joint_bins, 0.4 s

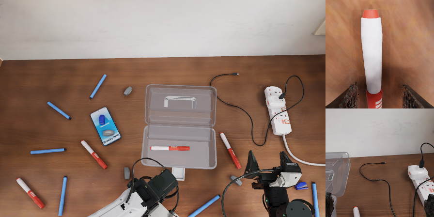R joints -1 1 1 -4 1 4, 245 -250 190, 100 -1 -6, -1 -100 -6, 91. L joints -50 81 35 -46 0 78, 118 110 21, -2 2 -100, -79 61 2, 43. Camera 58 47 878, 45 1 -89, 0 -100 -2

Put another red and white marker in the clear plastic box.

128 128 128 128 128 128 255 128 128 128 128 128 128 123
